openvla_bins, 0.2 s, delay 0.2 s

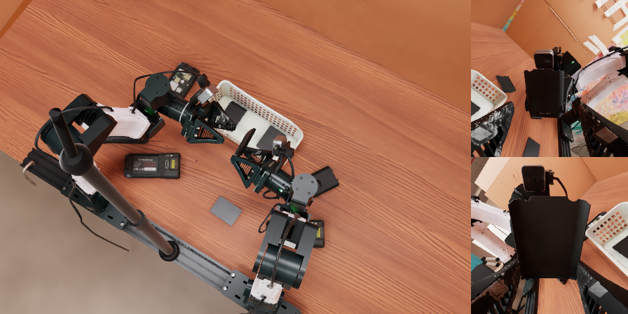R 15 -3 1267, -81 -56 17, 41 -33 85, 59. L -26 -59 1252, 88 45 -14, -34 41 -84, 79. Camera 1394, 0 -28 -96

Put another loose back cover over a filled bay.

126 130 129 126 127 126 138 128 131 130 127 128 130 209
